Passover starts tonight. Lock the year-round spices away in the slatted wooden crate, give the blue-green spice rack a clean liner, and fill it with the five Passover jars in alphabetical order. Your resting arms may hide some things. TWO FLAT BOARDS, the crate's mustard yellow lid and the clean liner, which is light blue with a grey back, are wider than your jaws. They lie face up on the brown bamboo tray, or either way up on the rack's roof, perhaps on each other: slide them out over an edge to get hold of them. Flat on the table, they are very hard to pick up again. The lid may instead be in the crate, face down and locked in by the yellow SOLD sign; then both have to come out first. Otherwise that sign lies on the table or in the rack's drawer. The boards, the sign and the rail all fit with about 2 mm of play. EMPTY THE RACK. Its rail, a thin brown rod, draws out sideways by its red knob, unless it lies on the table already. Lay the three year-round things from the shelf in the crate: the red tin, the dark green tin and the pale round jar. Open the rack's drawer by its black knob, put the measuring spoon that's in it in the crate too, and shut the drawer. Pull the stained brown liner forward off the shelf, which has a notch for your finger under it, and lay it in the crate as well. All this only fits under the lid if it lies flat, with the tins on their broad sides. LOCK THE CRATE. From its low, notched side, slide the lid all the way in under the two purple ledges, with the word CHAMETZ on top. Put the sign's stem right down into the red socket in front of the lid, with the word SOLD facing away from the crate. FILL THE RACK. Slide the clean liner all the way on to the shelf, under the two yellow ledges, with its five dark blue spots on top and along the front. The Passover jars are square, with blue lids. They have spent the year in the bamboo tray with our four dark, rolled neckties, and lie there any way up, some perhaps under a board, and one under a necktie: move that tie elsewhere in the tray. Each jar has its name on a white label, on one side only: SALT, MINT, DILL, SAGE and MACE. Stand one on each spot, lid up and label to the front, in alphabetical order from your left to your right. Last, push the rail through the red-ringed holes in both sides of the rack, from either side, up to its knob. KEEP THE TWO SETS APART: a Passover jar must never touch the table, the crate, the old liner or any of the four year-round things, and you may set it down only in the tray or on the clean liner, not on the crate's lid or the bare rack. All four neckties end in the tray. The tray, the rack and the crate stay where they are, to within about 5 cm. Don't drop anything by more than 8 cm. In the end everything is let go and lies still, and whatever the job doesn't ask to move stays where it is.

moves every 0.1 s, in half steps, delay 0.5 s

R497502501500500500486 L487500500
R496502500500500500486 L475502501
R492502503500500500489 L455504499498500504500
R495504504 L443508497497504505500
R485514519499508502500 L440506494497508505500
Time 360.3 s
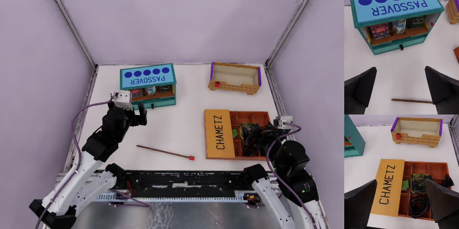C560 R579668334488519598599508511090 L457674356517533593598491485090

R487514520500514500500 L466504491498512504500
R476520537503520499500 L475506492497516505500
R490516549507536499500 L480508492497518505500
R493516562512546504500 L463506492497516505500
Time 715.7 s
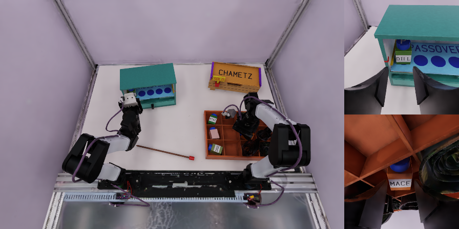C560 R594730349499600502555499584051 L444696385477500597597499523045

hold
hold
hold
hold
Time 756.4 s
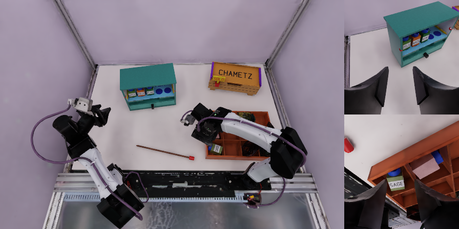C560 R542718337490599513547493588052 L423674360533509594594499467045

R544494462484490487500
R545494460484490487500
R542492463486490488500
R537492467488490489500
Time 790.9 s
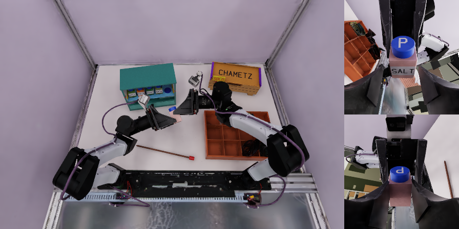C560 R499669350400503501504590544038 L501673342593481533496409458065

hold
L498500499500500500460
L498500499500500500460
L498500499500500500460
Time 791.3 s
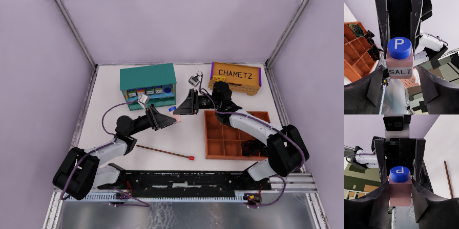C560 R499669350400503501504590544038 L501672342592480532495410457065

L501500498500500500462
L501500498500500500462
L501500498500500500462
hold
hold
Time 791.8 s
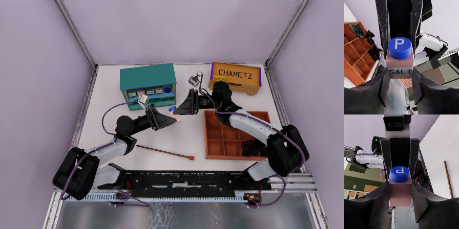C560 R499669350400503501504590544038 L501672342592480532495410457038

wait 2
R500500500498500499514
R500500500498500499513
R500500500498500499512
hold
R501506498
R501506498
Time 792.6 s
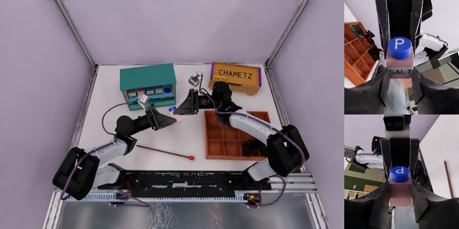C560 R499669350400503501504590544038 L501672342592480532495410457038

R501506498
R522504500
R545502501
R562502498
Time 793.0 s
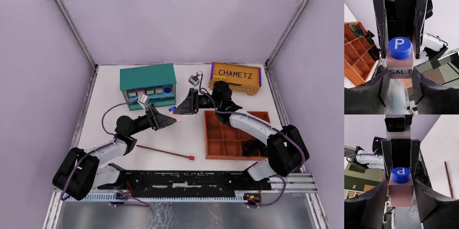C560 R499668350400503501503589545050 L501672342592480532495410457038

R577500495
R579512473509494491500 L496510516505488512490
R576526458518488482500 L493520530509476522490
R563546447526484471500 L490528545513466531490
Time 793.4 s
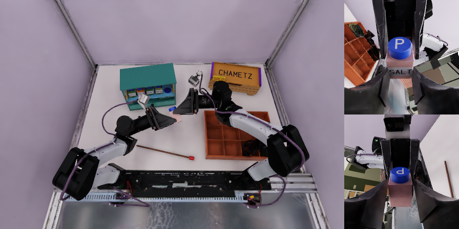C560 R499669351400504502504590544050 L501672342592480533495410457038

R552562443530482464500 L492532554516460538490
R543568443534480461490 L494538564516458540490
R540566444535480462490 L493544566515456544490
R541568442536480460493 L488546566515454544490
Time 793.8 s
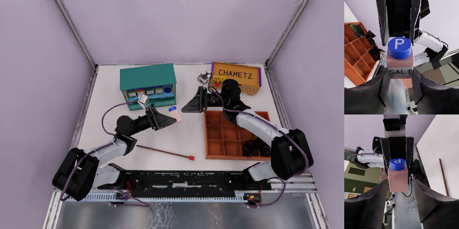C560 R510668352400506504507588546050 L500673343592482535500410456038

R542566445537482458500 L487540565518454543490
R543562448539482459500 L484532566521454542490
R540560449539482459500 L483526568521454542490
R542560450539482459500 L482522570522454541490
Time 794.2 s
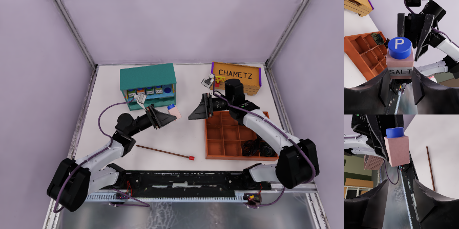C560 R516676346403523499517578560041 L499676349586493551522415451038

R542560454539482459500 L482526570522454541490
R544562455539484459500 L482530570521454542490
R546568454537486458500 L480528569521454542490
R547576452534486457500 L480518569522454541490
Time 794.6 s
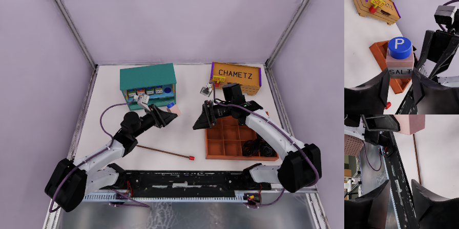C560 R521686339409541497526563573040 L498683356574506567548426453038

R547576457534488457500 L480512569524452537490
R547574461534488457500 L480508569526452536490
R548574464534490457500 L480502569527452534490
R550572465535490458500 L480496569530454534490
